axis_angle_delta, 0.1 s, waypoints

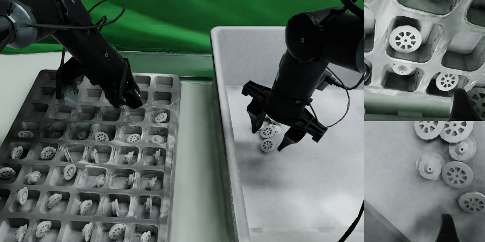R 399 -122 59, 7 5 -100, -65 -75 -8, 48. L 473 131 74, 14 -40 -90, 97 26 3, 27. Camera 29 33 509, 66 1 -75, 2 -100 1

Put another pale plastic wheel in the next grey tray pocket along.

right position: 0.3 -0.2 -0.1; rotation: -0.64 -0.61 -0.46 1.0
left position: -0.2 0.5 -0.3; rotation: 0.69 0.62 0.37 1.2; gripper: 0.4
